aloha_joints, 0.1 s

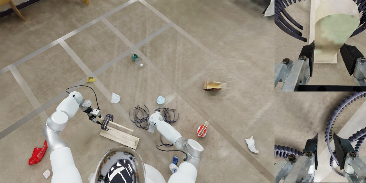R joints -19 65 -43 59 -69 26 -40, 512 -149 14, 22 10 -97, 25 96 16, 23. L joints -14 -60 101 -35 -62 -34 74, 456 232 164, -33 -56 -76, -93 33 16, 38. Camera 57 -30 1510, 45 0 -89, 3 -100 2
[-0.239, -1.044, 1.764, -0.615, -1.078, -0.592, 1.292, 0.40, -0.336, 1.127, -0.747, 1.021, -1.196, 0.452, -0.704, 0.24]

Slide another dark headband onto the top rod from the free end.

[-0.239, -1.044, 1.764, -0.615, -1.078, -0.592, 1.292, 0.00, -0.336, 1.127, -0.748, 1.021, -1.197, 0.453, -0.704, 0.00]
